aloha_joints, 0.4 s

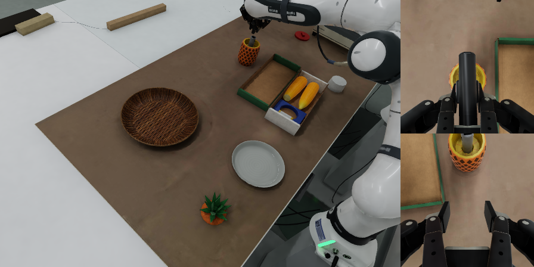R joints -8 27 22 -86 14 120 -79, 686 -153 186, 2 42 -91, 100 -5 0, 50. L joints -40 40 22 -67 -40 110 75, 693 5 186, 4 -41 -91, -99 -11 1, 29. Camera 237 973 761, 33 -52 -79, -74 -66 13
[-0.690, 0.692, 0.380, -1.168, -0.701, 1.926, 1.307, 0.33, -0.139, 0.474, 0.384, -1.500, 0.250, 2.091, -1.379, 0.57]

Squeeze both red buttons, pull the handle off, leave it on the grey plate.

[-0.738, 0.440, 0.446, -1.557, -0.559, 1.959, 1.232, 0.00, -0.139, 0.474, 0.384, -1.500, 0.250, 2.091, -1.379, 0.57]
